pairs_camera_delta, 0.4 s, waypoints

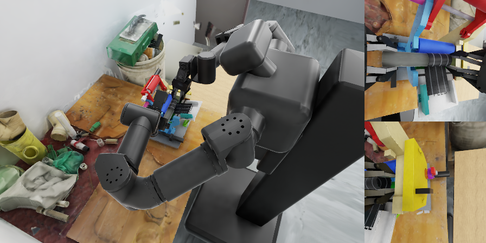R -25 -119 1138, -24 67 70, 89 44 -12, 25. L -90 15 1055, 19 12 97, 93 28 -22, 33. Camera 1028, 0 -58 -82

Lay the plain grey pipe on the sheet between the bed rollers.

R: position x=+0 y=+0 z=+0 rotation rx=+0.0 ry=-0.1 rz=+0.0 grip=-1 | L: position x=+2 y=-5 z=+3 rotation rx=+0.4 ry=+0.0 rz=+0.2 grip=-33
